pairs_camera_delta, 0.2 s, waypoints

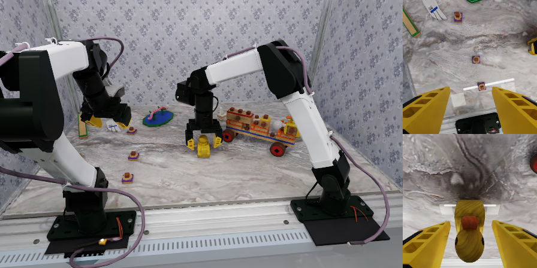R 9 38 864, 0 87 50, 100 -4 6, 69. L -268 -30 739, 5 62 78, 99 6 -11, 70. Camera 510, 0 -87 -50

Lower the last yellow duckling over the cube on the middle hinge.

R: position x=-2 y=+5 z=+6 rotation rx=-0.4 ry=-0.1 rz=-0.2 grip=-1 | L: position x=-1 y=+1 z=+0 rotation rx=+0.2 ry=+0.0 rz=+0.3
